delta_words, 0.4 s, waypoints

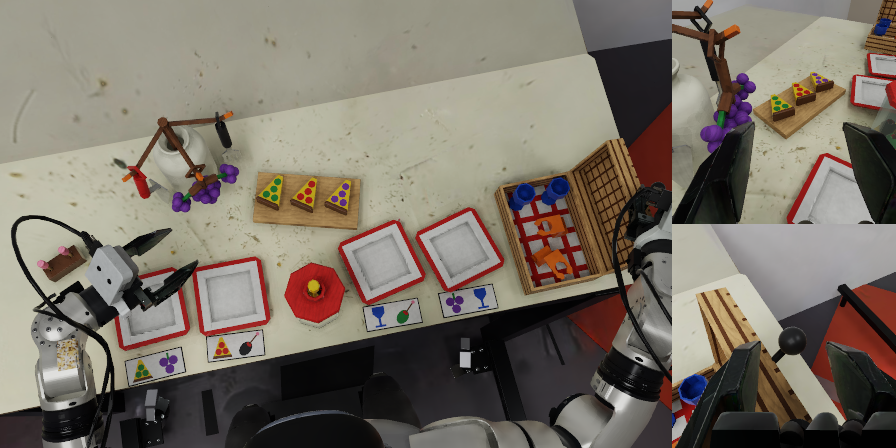R 419 774 268, 31 44 85, 94 -1 -33, 39. L -204 790 201, 73 22 65, 66 1 -75, 51. Camera 935, 0 96 29, 100 0 0

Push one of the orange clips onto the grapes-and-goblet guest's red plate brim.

R left 16 up 20 near 30 tipnear 6 ccw 6 tipright 1 open 1 L right 54 up 9 away 35 tipnear 4 cw 2 tipleft 4 close 51
